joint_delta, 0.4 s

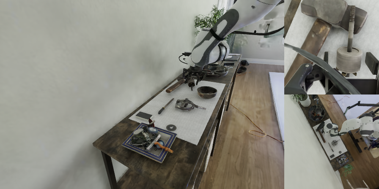R joints -36 52 -1 -90 -2 162 -147, 607 -472 29, 24 -22 -94, -91 -38 -14, 66. Camera 384 427 408, 50 -74 -45, -84 -53 -7

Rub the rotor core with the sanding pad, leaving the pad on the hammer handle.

R558376465376491468623499
